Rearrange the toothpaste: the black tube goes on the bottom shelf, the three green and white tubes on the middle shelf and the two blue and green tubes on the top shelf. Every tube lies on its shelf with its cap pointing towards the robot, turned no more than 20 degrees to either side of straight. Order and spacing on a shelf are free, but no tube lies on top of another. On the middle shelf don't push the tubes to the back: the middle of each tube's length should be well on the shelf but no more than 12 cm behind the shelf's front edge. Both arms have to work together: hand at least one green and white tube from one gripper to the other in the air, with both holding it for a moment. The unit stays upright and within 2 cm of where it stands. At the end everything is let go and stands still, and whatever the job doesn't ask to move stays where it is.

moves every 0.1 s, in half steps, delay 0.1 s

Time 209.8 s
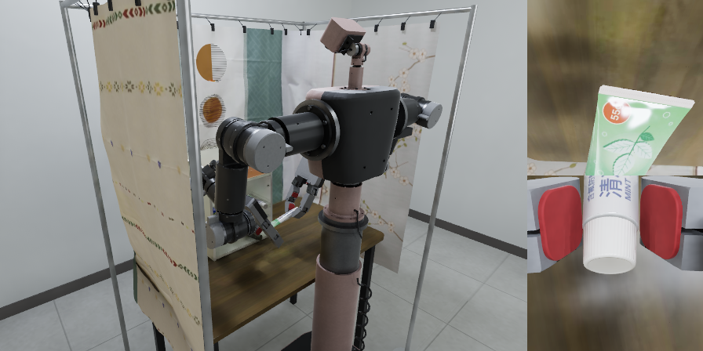C521 R534658561460589479456502590023e613611569 L508677545541584535435500576106e486616459

R531456521509524495500e482488511
R523466516506518498500e488490508
R513480509502510499500e493494504
R503492503e498498501
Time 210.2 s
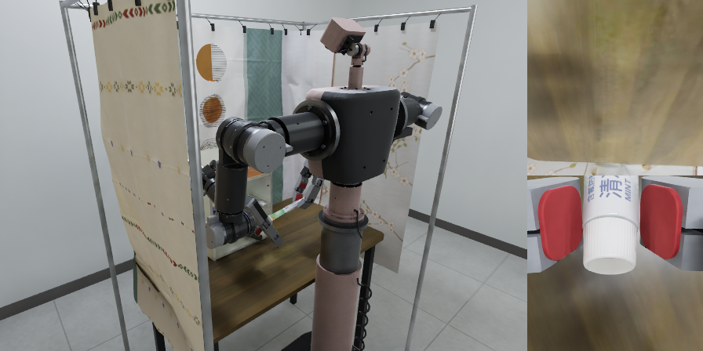C521 R540650565461591489470499596023e609608571 L508677545541584535435500576106e486616459

hold
hold
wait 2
R498500501e501500498
R493498498500504500500e500498500
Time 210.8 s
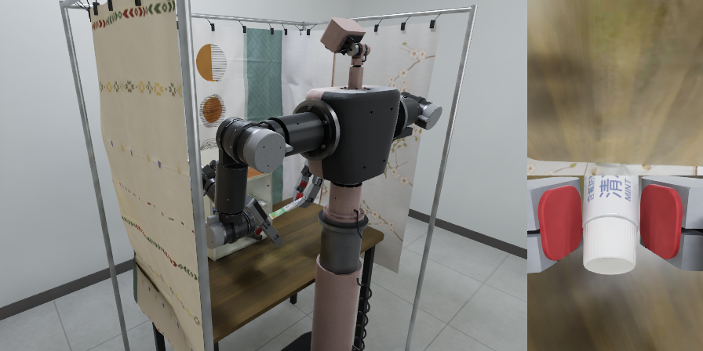C521 R540650566460591490472499596023e609608571 L508677545541584535435500576106e486616459

R486494495499506502500e497496503
R482492495499508502500e495494504
R476490496498512501500e489490505
R471488493496512501500e485488506
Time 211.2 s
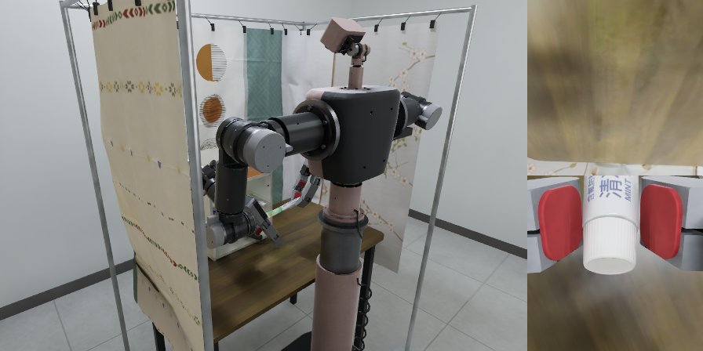C521 R537648565459591491477499597024e608607572 L508677545541584535435500576106e486616459

R466486491497514503500e486488508
R464486489497518503500e484486509
R461484488497518503500e482482509
R461484488497520503500e480480512
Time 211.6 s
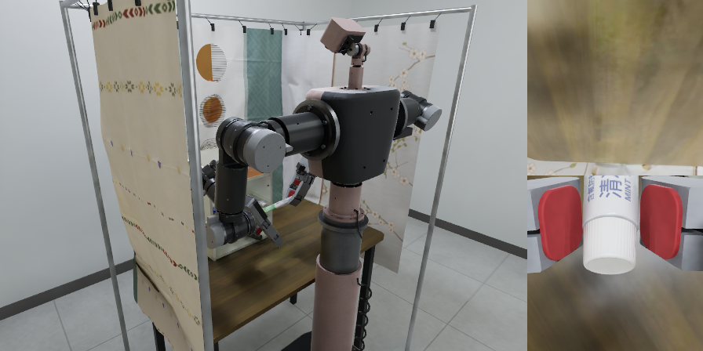C521 R530645563456590493490502599024e605604573 L508677545541584535435500576106e486616459

R459486488497522503500e480480512
R460488490497522503500e480478510
R460488490497522503500e480478510
R461490492499524504500e480476512
